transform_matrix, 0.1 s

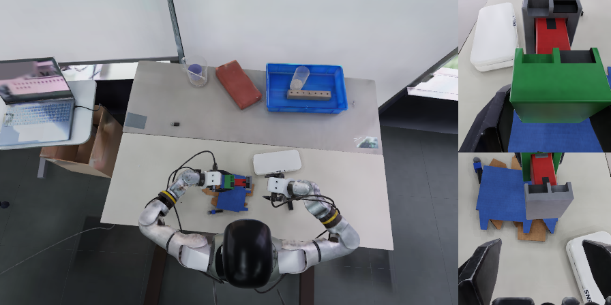R 233 -93 146, 17 65 -74, 98 -10 14, 66. L 255 45 102, 6 -90 -43, -99 -1 -11, 52. Camera 43 50 1084, 32 0 -95, 3 -100 1
right matrix: -0.020 0.985 0.171 0.233 0.750 -0.099 0.654 -0.093 0.661 0.142 -0.737 0.146; gripper: 0.066
left matrix: -0.090 -0.994 0.056 0.255 -0.437 -0.011 -0.899 0.045 0.895 -0.106 -0.434 0.102; gripper: 0.052

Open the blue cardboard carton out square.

right matrix: 0.016 0.989 0.149 0.235 0.762 -0.109 0.639 -0.093 0.648 0.103 -0.755 0.124
left matrix: -0.029 -0.986 0.166 0.268 -0.419 -0.139 -0.897 0.075 0.908 -0.096 -0.409 0.098; gripper: 0.011
